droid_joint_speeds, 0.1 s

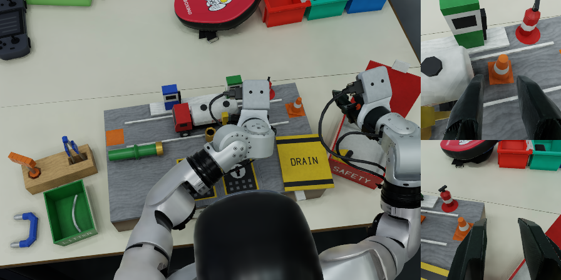R joints -21 -46 -25 -15 32 70 26, 363 -274 190, 89 18 -42, 20 -98 0, 28. L joints -67 -3 -47 24 -88 37 72, 375 -90 130, 75 -12 -65, -17 -99 -1, 27. Camera -55 55 849, 46 -7 -88, -14 -99 0

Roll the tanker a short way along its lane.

[0.00, 0.00, 0.00, 0.00, 0.00, 0.00, 0.00, 0.64, 0.08, 0.16, 0.03, -0.18, -0.04, 0.07, 0.01, 0.67]
